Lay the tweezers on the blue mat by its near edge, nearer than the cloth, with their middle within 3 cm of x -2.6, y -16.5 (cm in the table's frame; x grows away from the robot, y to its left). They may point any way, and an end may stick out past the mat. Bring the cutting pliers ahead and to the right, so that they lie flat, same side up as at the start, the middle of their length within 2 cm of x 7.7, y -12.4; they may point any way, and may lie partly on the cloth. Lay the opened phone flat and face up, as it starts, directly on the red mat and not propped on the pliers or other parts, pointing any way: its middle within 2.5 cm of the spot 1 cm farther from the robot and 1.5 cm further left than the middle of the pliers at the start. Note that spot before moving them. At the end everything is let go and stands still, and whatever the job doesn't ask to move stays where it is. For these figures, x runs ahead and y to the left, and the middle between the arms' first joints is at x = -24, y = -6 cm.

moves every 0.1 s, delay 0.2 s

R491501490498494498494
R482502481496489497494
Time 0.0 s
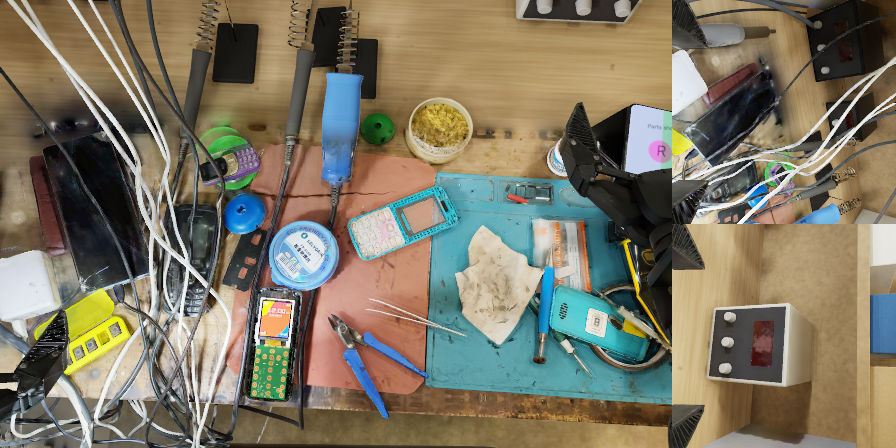C575 R572660329491526596600500509108e580651181 L430662282523560577595502470109e436623152

R474503470493484495486
R468504464492481494488e549479487
R467503462493479493483e552476490
R467506461492478492488
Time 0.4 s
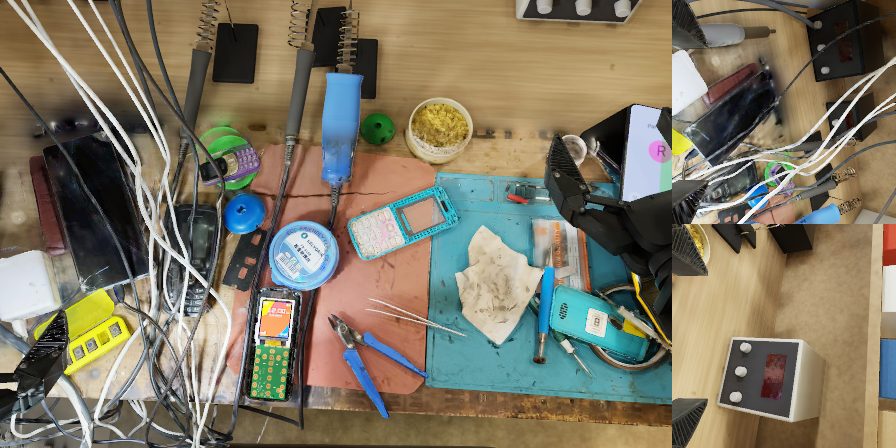C575 R561661319473535590595496531096e589647178 L430662282523560577595502470109e436623152

R467507461492479493483
R467507462492479493488
R467511463492479493483
R466513463492478493488
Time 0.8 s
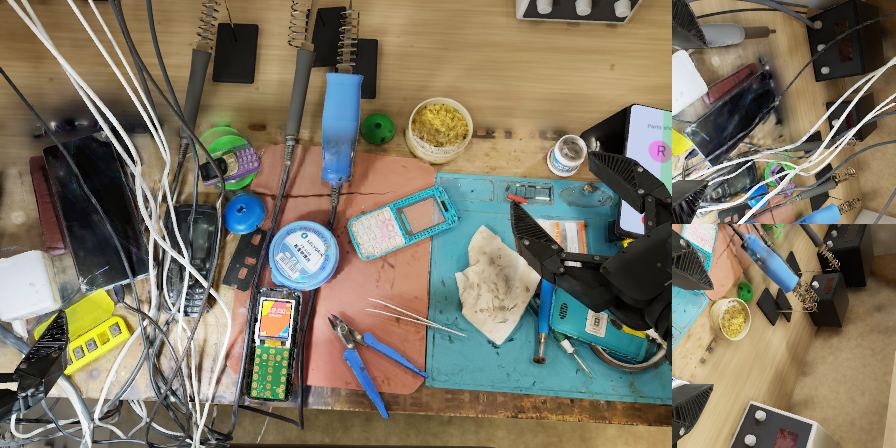C575 R547664303451549573580492559077e606639178 L430662282523560577595502470109e436623152

R467516464492478493483
R468517465492479494488
R468520466492479494483
R469522466492478494488
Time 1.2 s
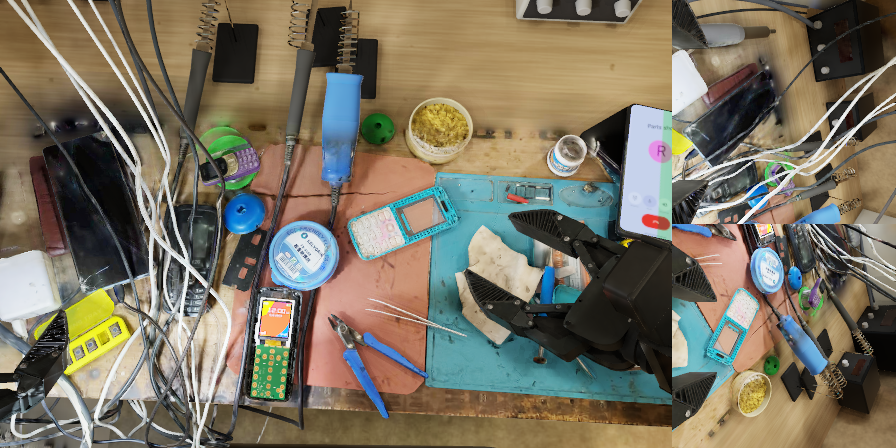C575 R532672286436563545555495584057e617634188 L430662282523560577595502470109e436623152

R475520472494482494487
R480517479495485495492
R488509488497492497495
R498503499
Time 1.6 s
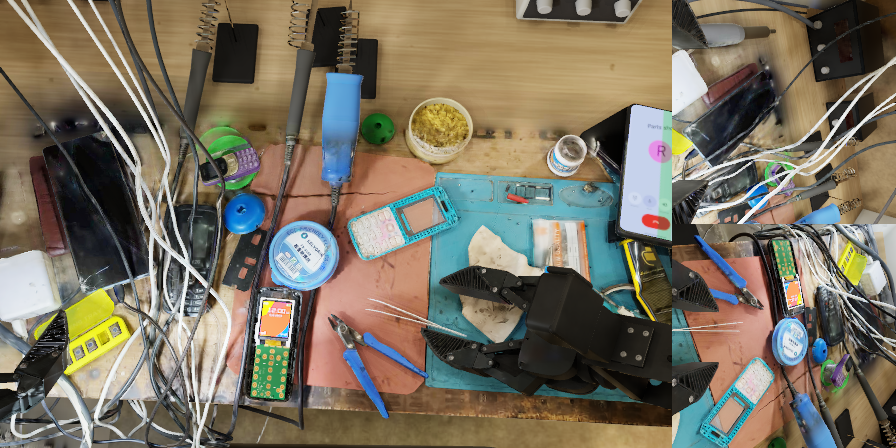C575 R523679276433570524534500594044e622632198 L430662282523560577595502470109e436623152

hold
hold
hold
R495506502500499500482
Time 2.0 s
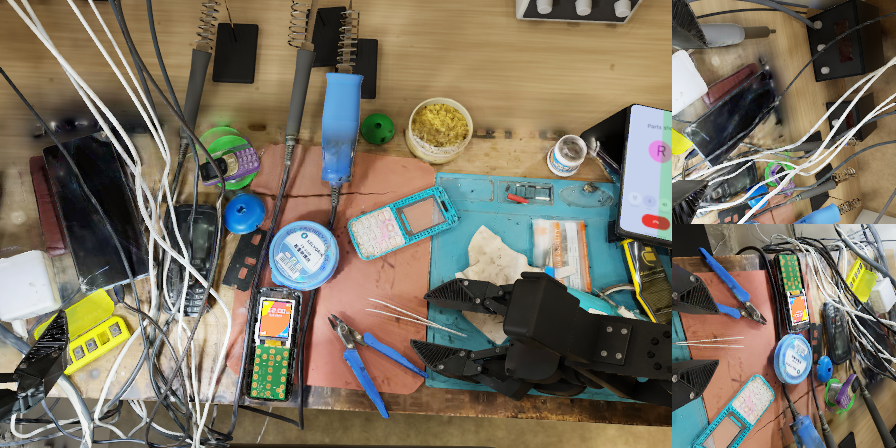C575 R522680275433571523533500595042e622633202 L430662282523560577595502470109e436623152

R491513503500499500482
R491514503500500501484
R494512501500500501492
R497512500
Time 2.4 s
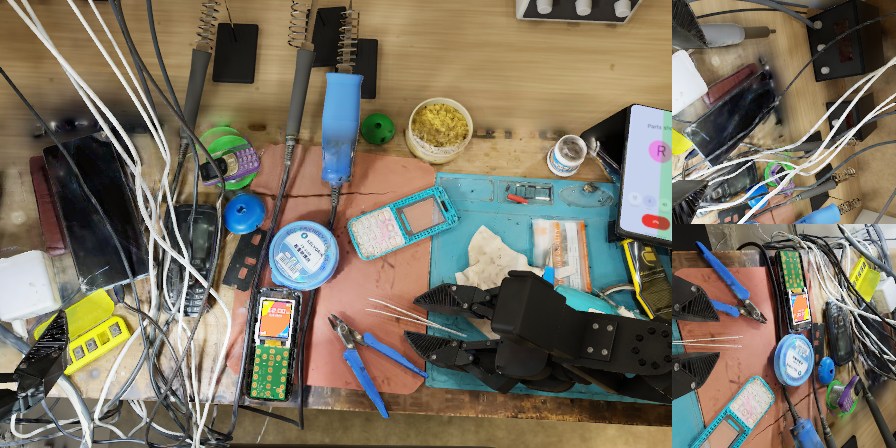C575 R520683277433571523532500595025e621634202 L430662282523560577595502470109e436623152

R499512500
R499507500500500500478
R500503499500500500478
R499501499500500500486
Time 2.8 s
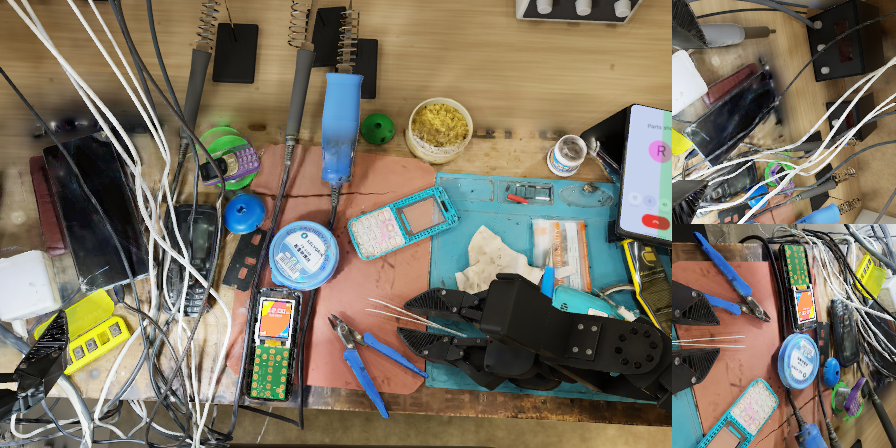C575 R519687277433571523532500595014e620635202 L430662282523560577595502470109e436623152

hold
hold
hold
R500493500
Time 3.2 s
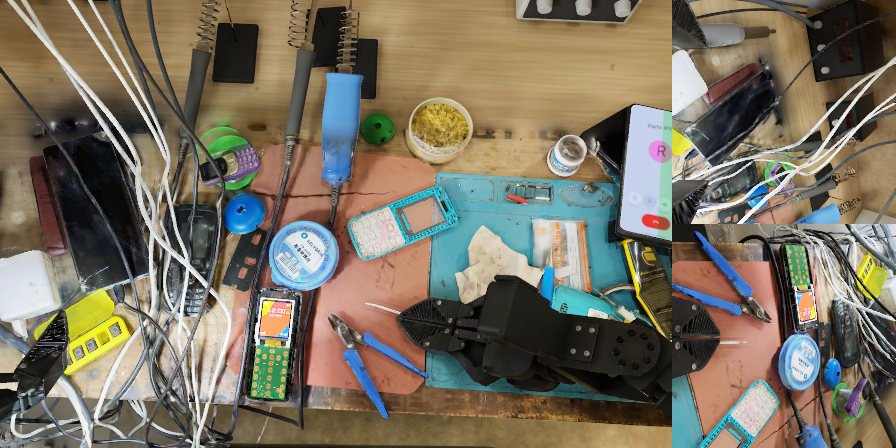C575 R519687277433571523532500595003e620635202 L430662282523560577595502470109e436623152

R500486500
R499480501
R500480502
R500487502
R499494502
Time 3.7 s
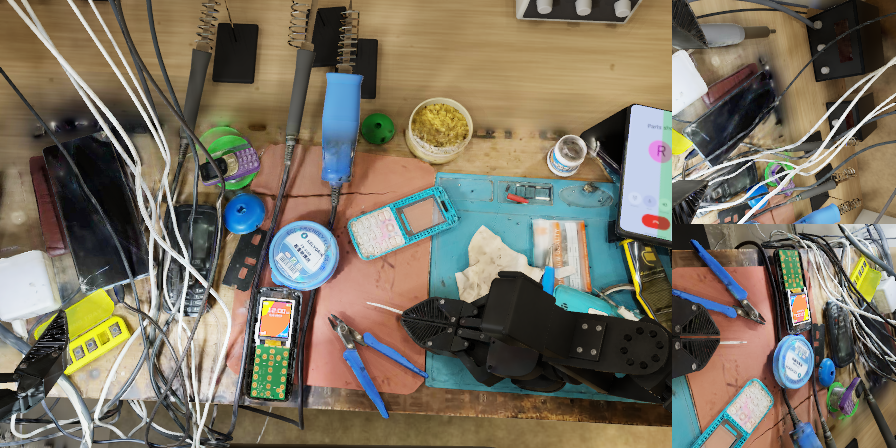C575 R519681276433571523532500595003e620635203 L430662282523560577595502470109e436623152

R499498500
hold
hold
hold
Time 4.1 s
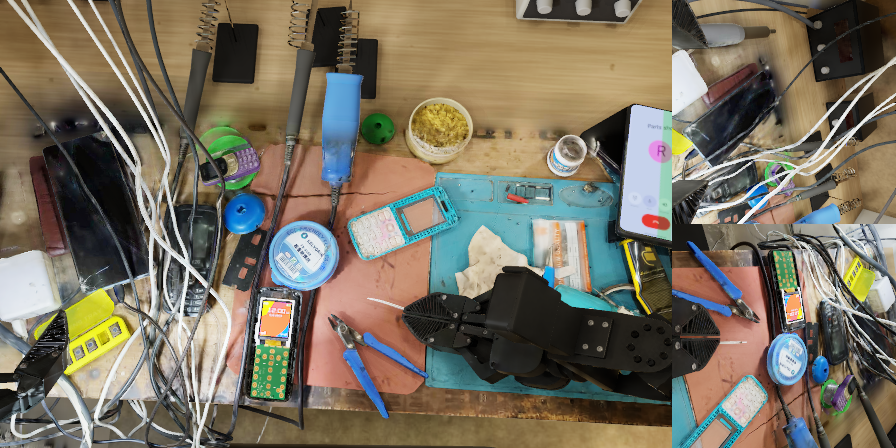C575 R519680277433571523532500595003e621633201 L430662282523560577595502470109e436623152

R511499491500503500498
R524499482500506500498
R535502472499509500498
R542503467499512500498
R534510471498509499498
R524517477497506499498
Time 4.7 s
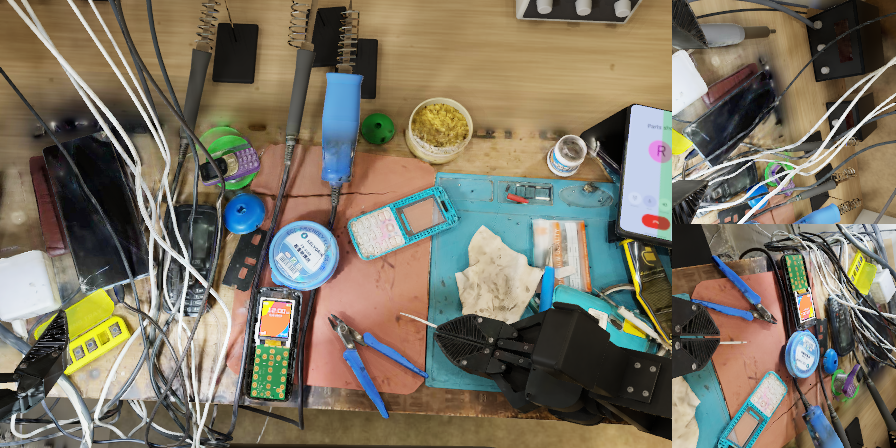C575 R531679269436569533544498590003e625625187 L430662282523560577595502470109e436623152

R513520489499503500498
R507522494
R503514497499501499516
R500505498499500499516
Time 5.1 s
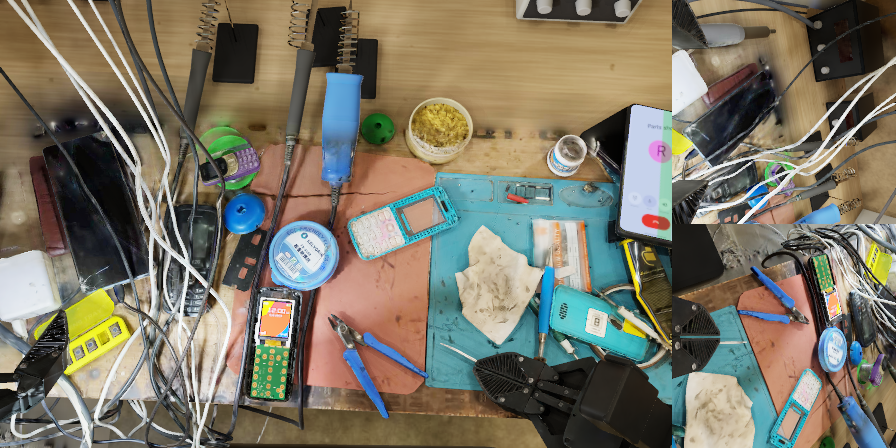C575 R537686264438570535548499588003e626616175 L430662282523560577595502470109e436623152

R499500500500500500513
R500500500500500500505
hold
hold
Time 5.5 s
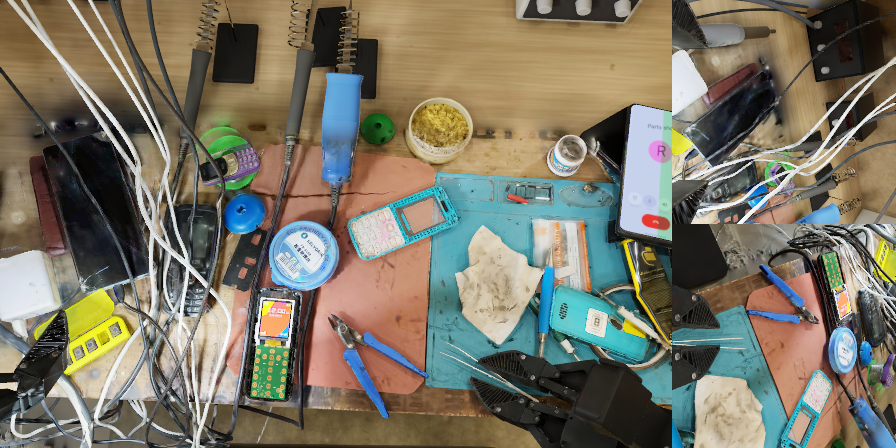C575 R537687263438571534549500587017e626617175 L430662282523560577595502470109e436623152

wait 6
R498487500
R495474500
R474475504503506503519
R457484508504513505519
R442492504504515507533
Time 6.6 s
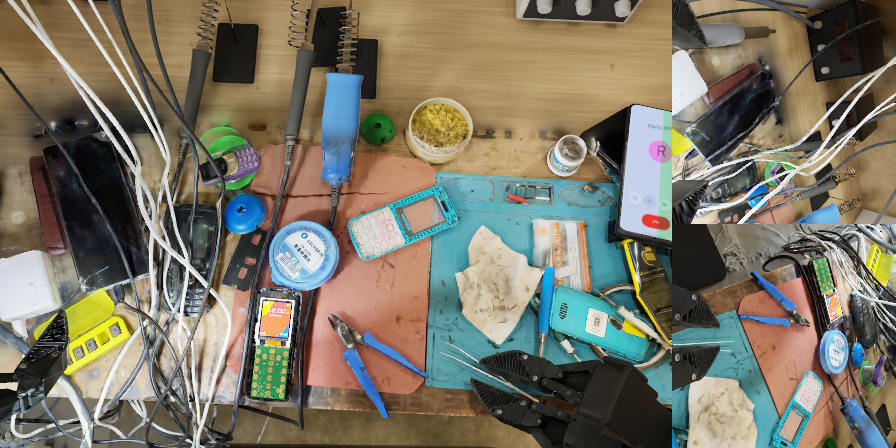C575 R535681264440570538553498585022e622621175 L430662282523560577595502470109e436623152

R437495505505515508524
R444499501502511507526
R455501500501508505516
R476499501501504503509
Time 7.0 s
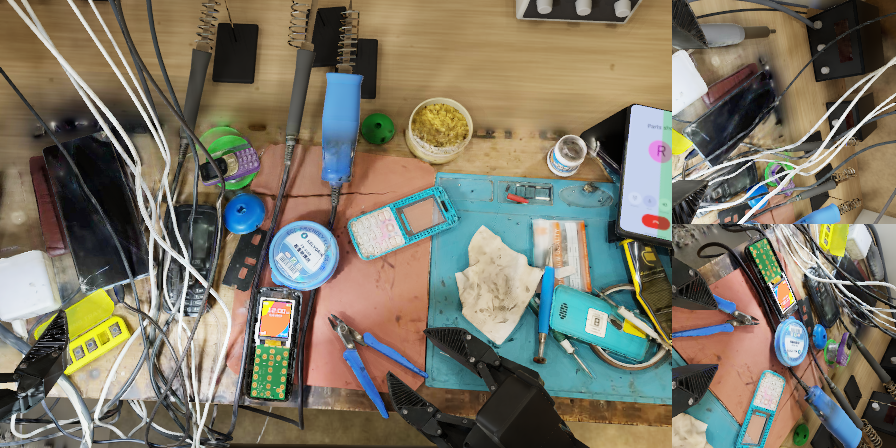C575 R514680267445563555570499571056e609635174 L430662282523560577595502470109e436623152

R490500498
hold
hold
R496506503
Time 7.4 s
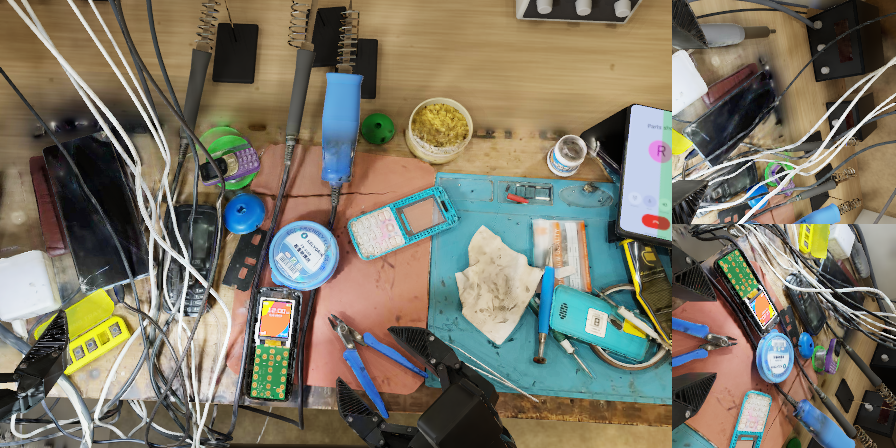C575 R508680267446562557573500569065e601640174 L430662282523560577595502470109e436623152

R494512505
R495514504500500500496
R497512503
R498511501
R499511500
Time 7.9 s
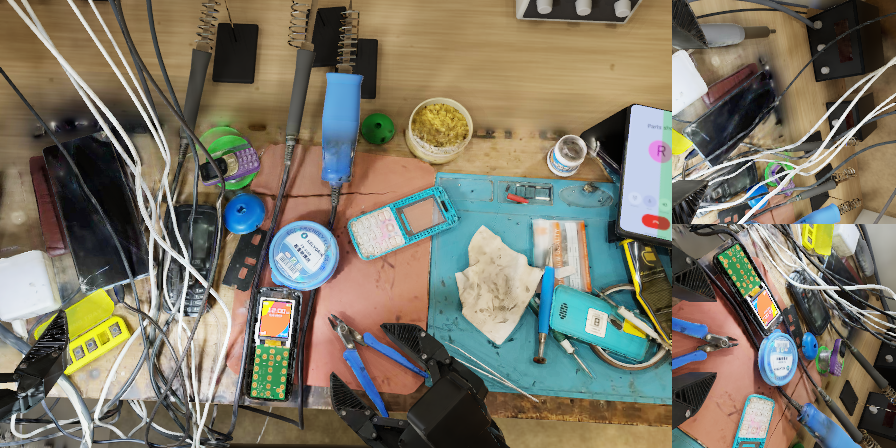C575 R507684269446562557573500569063e600641175 L430662282523560577595502470109e436623152

R499507500500500500460
R500503499500500500460
R499500499500500500460
R500501499500500500466
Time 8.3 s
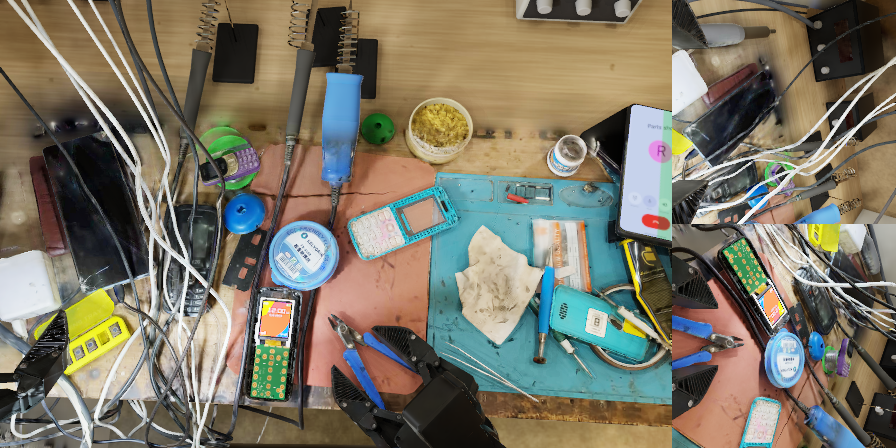C575 R506687269446561558573500569034e600641175 L430662282523560577595502470109e436623152

R500501499500500500471
R500501499500500500471
R500501500500500500471
R501494500
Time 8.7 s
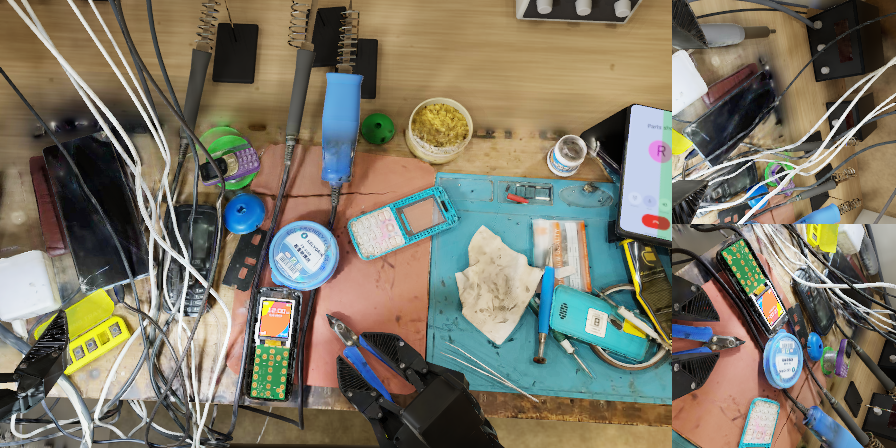C575 R506687269446561558573500569029e600641174 L430662282523560577595502470109e436623152

R501486499
R500481500
R499480501
R498487501
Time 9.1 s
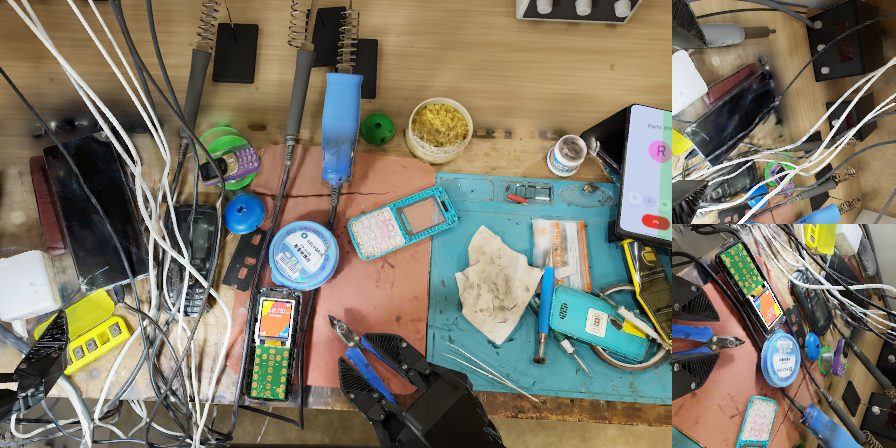C575 R507682268446562557573500569029e600641175 L430662282523560577595502470109e436623152

R498494501
hold
hold
R508500508500497500490
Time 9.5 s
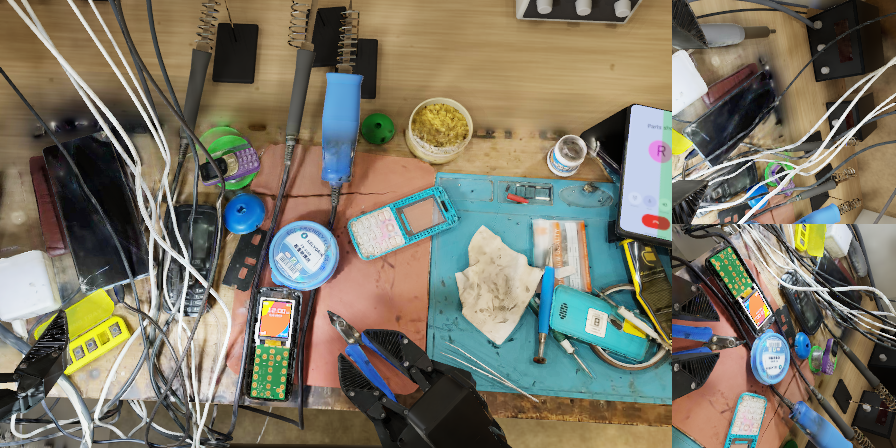C575 R507680269446561558573500569029e601641176 L430662282523560577595502470109e436623152

R517500515500495500490
R533499530501493499490
R539499535501491499490
R542499539503493498490
R537500534502493498490
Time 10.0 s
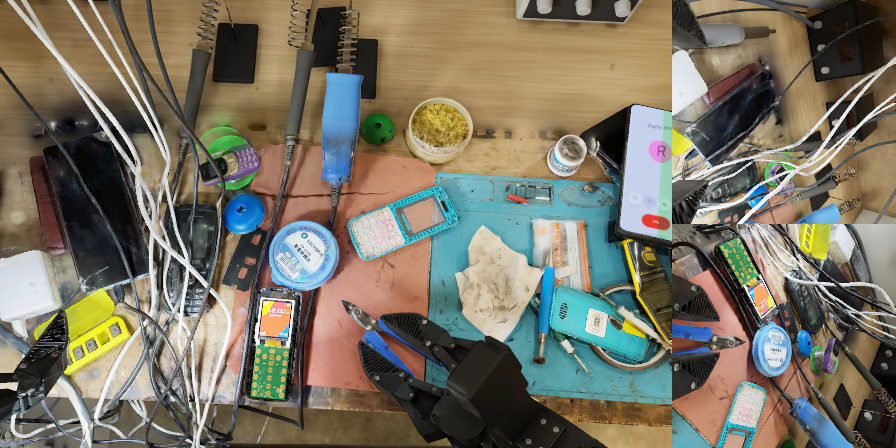C575 R515680276438561549564502577029e607639181 L430662282523560577595502470109e436623152

R527506524501495498490
R519510518501497499490
R508515508
R506517505
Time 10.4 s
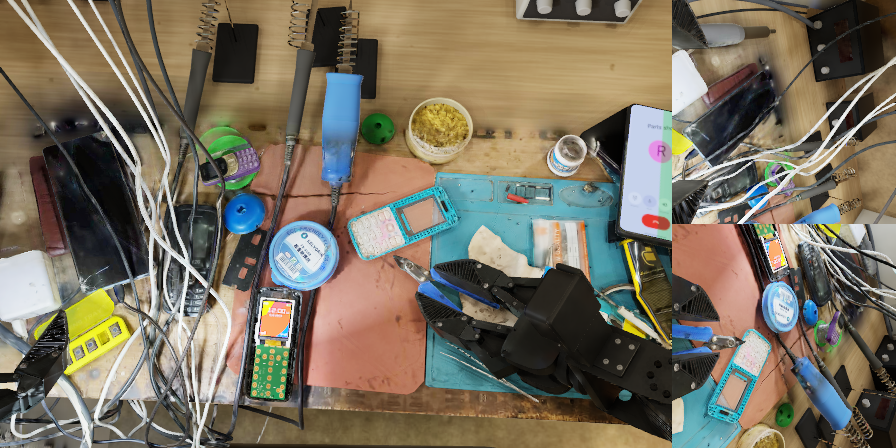C575 R526682285435561545557500582029e614637187 L430662282523560577595502470109e436623152

R502511501500500499523
R500505499500500499523
R499501499500500500520
R500500500500500500508
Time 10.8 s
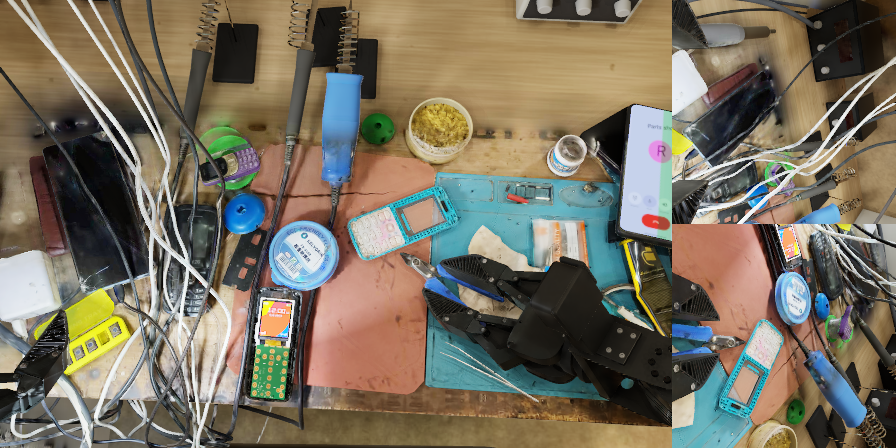C575 R527686287435562545557500582044e615636188 L430662282523560577595502470109e436623152

hold
hold
hold
hold
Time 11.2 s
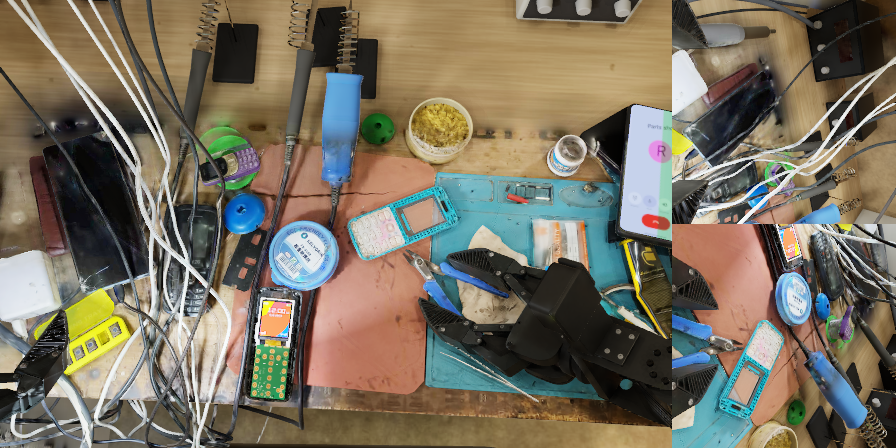C575 R527686287435562545557500582051e615636188 L430662282523560577595502470109e436622151

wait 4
R502486500 L513503496500499500486
R503472501 L526505492499499499486
R512469505501508500500 L544508487499499497468e505471481
R522474508501517500500 L551510485499498498475e499462480
R529481506500522501500 L559513484498500497475
R534485507500525501500 L560512488499500497486
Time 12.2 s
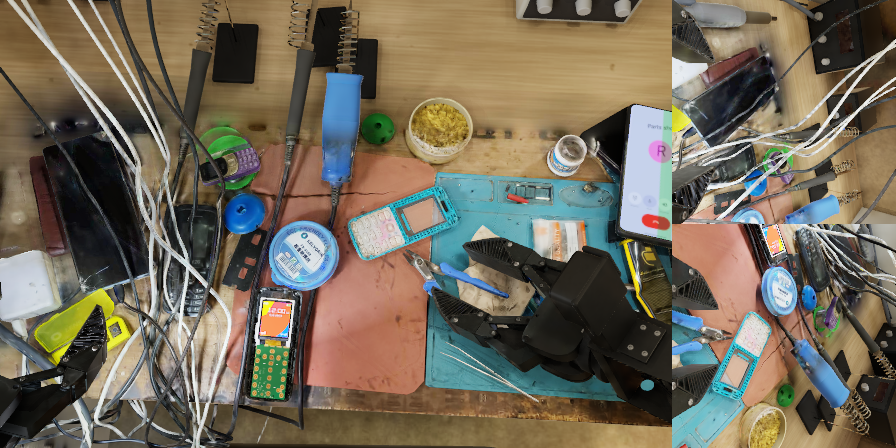C575 R532676288442562552567499575051e612637184 L443664278520560578596503474079e437616147

R535489507500524501500 L560514492498499497493e471495507
R532489506500522501500 L561516493497499498500e467512516
R518494503500512500500 L558519489491496500500
R504497501500503501500 L555521486486490500500
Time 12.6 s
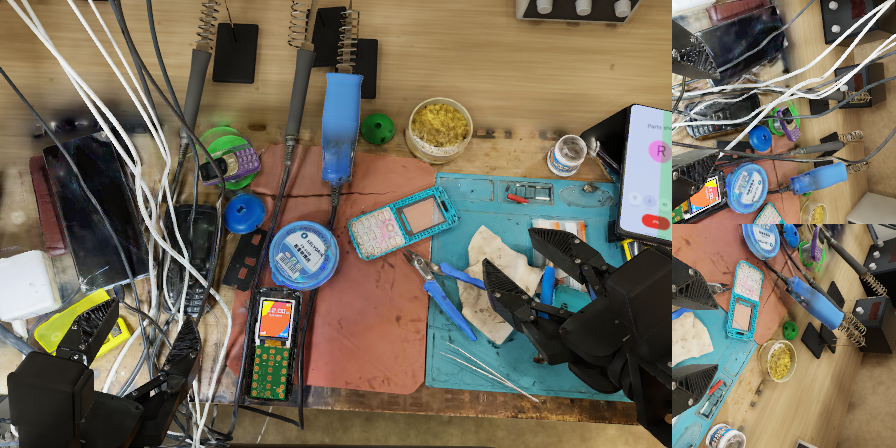C575 R547671292463561570588500547051e601640174 L467672274516563576598501479066e431617150

L548518488490492501500e506555537
Re506498502 L546511493498495499500e514533521
Re506498502 L528509494
L511503497
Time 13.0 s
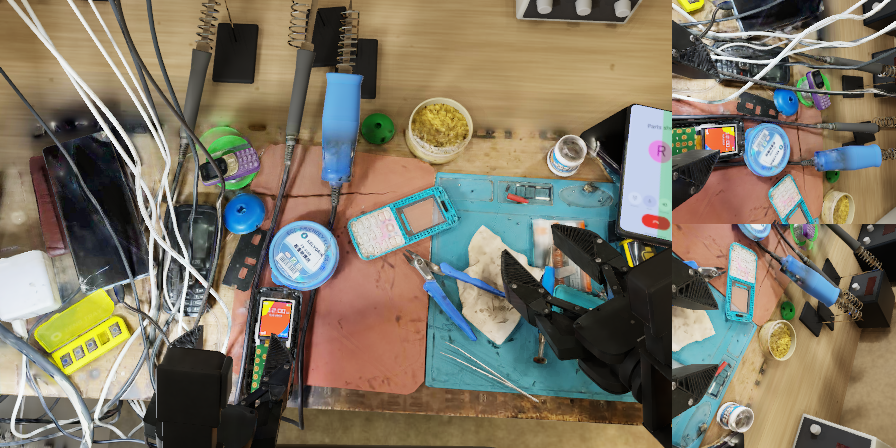C575 R547670292463561570589501546051e598641173 L481678270506570571599501490066e428628159

L500499501
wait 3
L500506502500502500500
L501513503500504500500
L500515503500503500500
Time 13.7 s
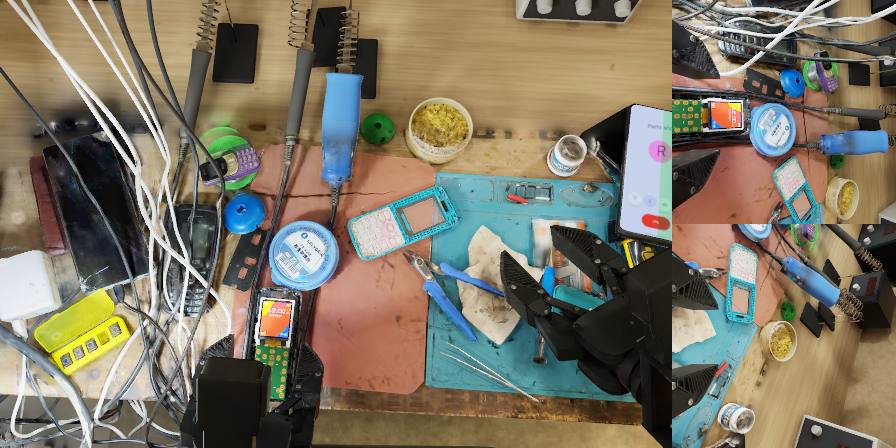C575 R548670292464561570589500546051e599641173 L484680270508571570599500489066e429630160

L500512502
L500511501500500500495
L500511500
L501507499499501501460e495502505
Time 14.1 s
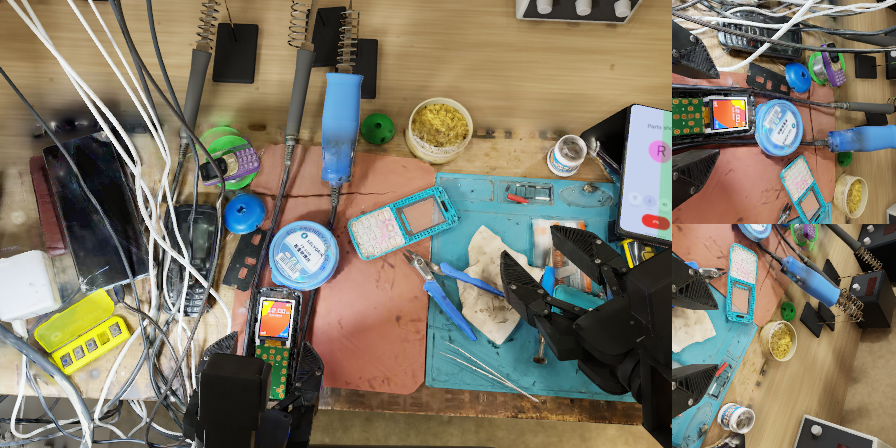C575 R548670292464561570589500546051e599641173 L484685271510570570599500487066e427631162

L501503499499501500460e495502505
L501500501500501500460
L500501500500500500460
L501500500500500500460
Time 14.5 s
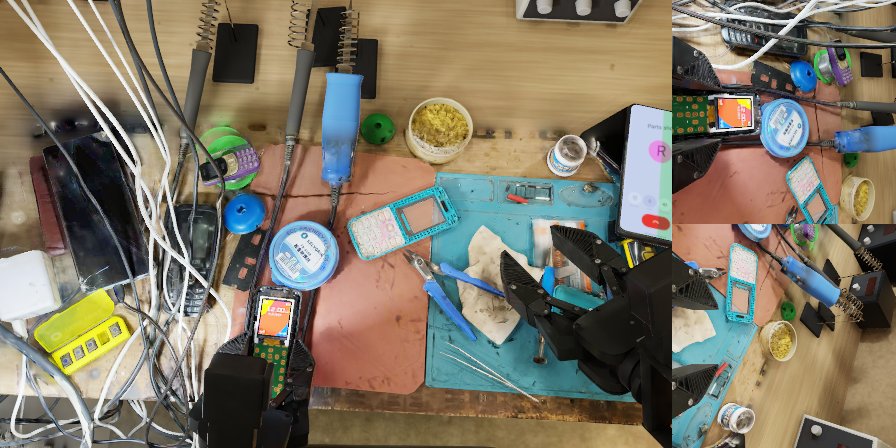C575 R548670292464561570589500546051e599641173 L484687271510571570599500486048e426631163

L501500500500500500460
L501493500
L500486500
L501480501
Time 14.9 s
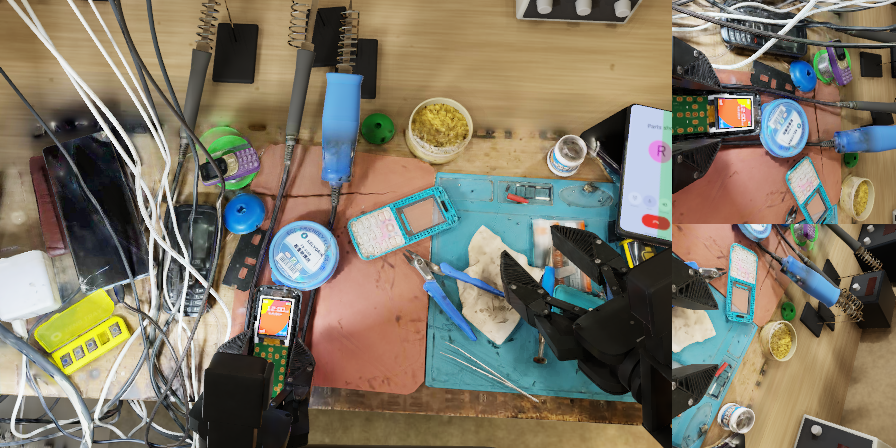C575 R548670292464561570589500546051e599641173 L484686270510571569599500486048e426631163

L500481501
L500488501
L500495502
hold
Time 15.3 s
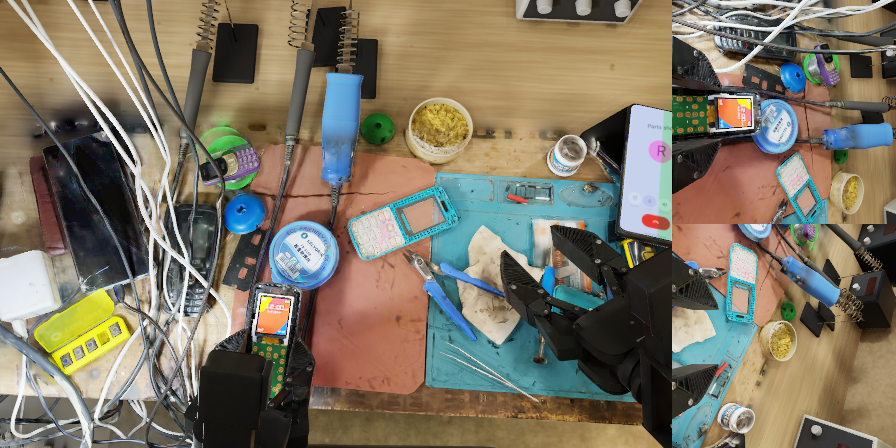C575 R548670292464561570589500546051e599641173 L484679270510571570599500486048e427632162

hold
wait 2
L514500500500507500490
L529500500500514500490
L542499500501520499490
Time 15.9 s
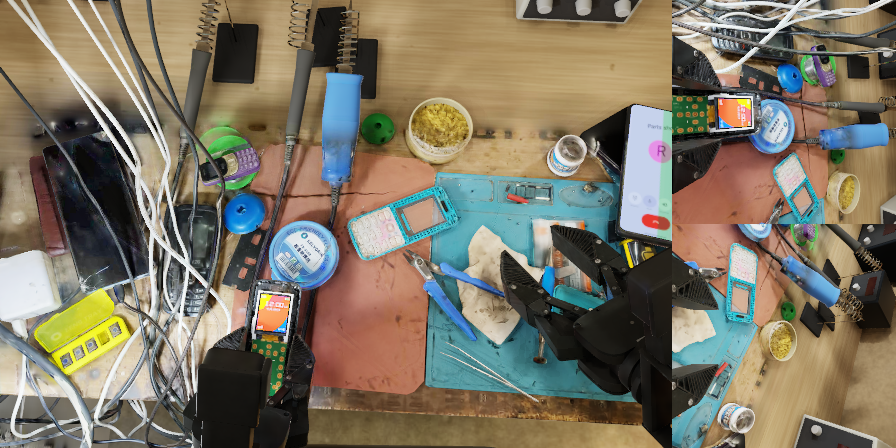C575 R548670292464561570589500546051e599641173 L486680270512571569598500483048e427634165

L547500500501523500490
L536506501501518500490
L525510503501512500490
L512517500500506500490
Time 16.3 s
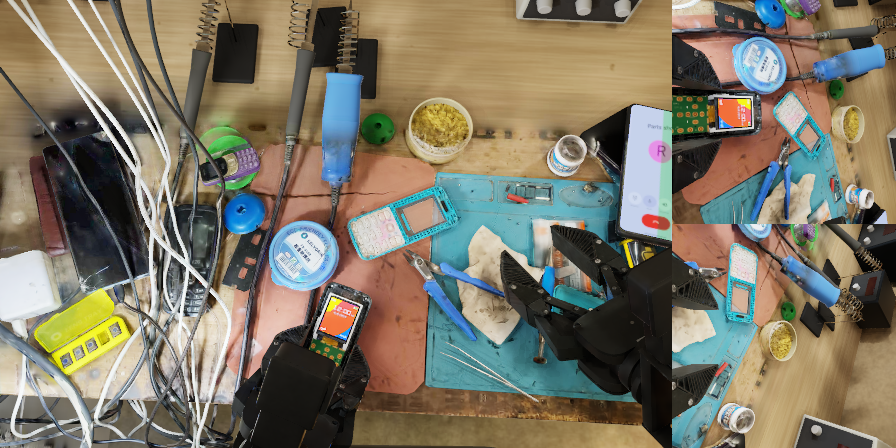C575 R548670292464561570589500546051e599641173 L502680270531571564590500456048e425641176

L506519500e487499510
L501513498500501501516e491498506
L501505498499501501516
L501500499500500500514
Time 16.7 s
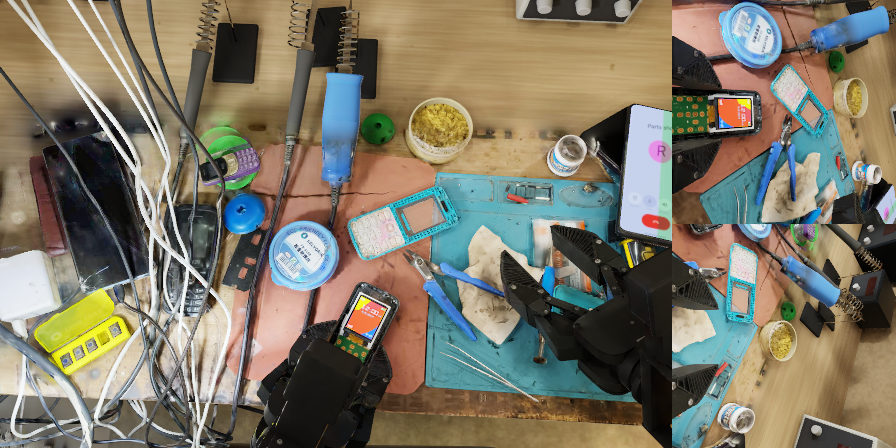C575 R548670292464561570589500546051e599641173 L506686270534571562587500452048e422642181

L501500500500500499506
hold
L500502498
L500502498
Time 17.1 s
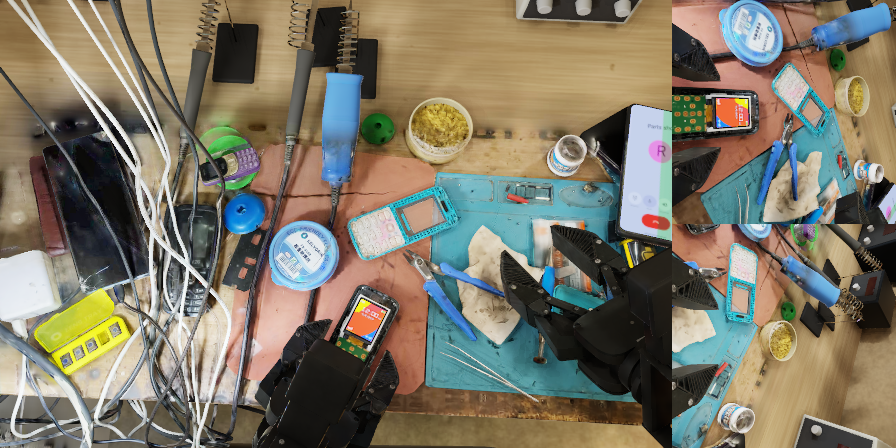C575 R548670292464561570589500546051e599641173 L506686271535570562587500452062e422642181

L500502498
L500502498
L500502499
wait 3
L499488500
L498475500
L493468506
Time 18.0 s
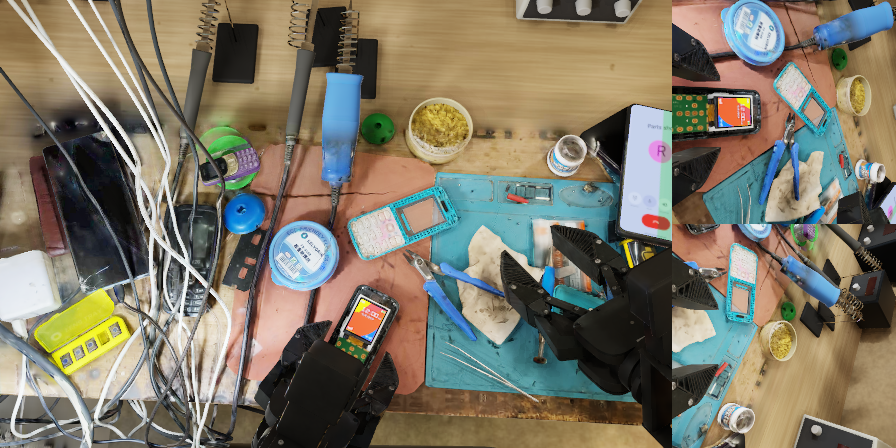C575 R548670292464561570589500546051e599641173 L506684270535571561587499451062e423643181

L488471509
L490483508
L496493505e500502505
Le497501504
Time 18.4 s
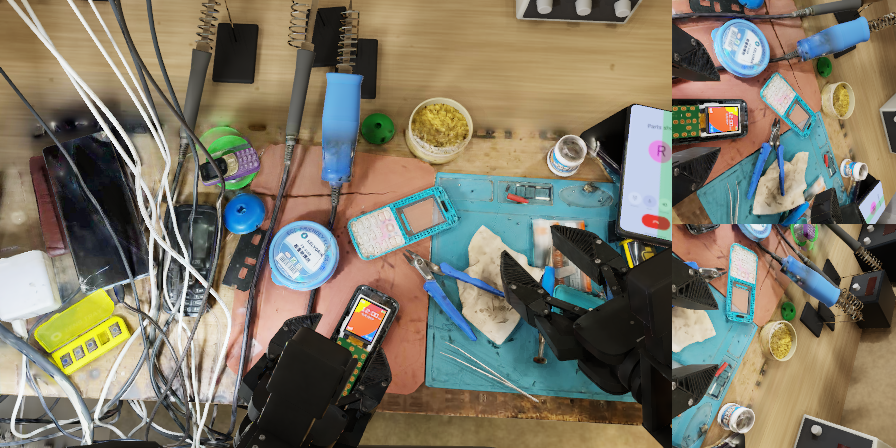C575 R548670292464561570589500546051e599641173 L503675272535571562587500451062e427645181

L498500502
hold
hold
hold
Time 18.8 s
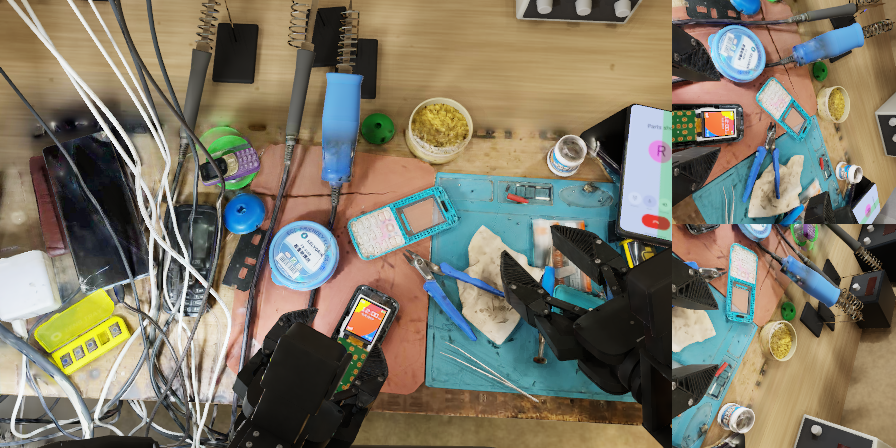C575 R548670292464561570589500546051e599641173 L502675272535571562587499451062e427645181

hold
hold
hold
hold
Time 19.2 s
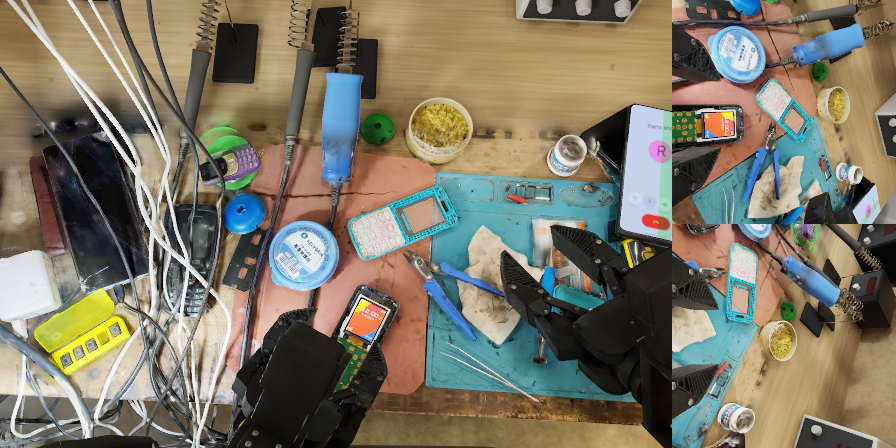C575 R548670292464561570589500546051e599641173 L502675272535571562587500451062e427645181

hold
hold
hold
hold
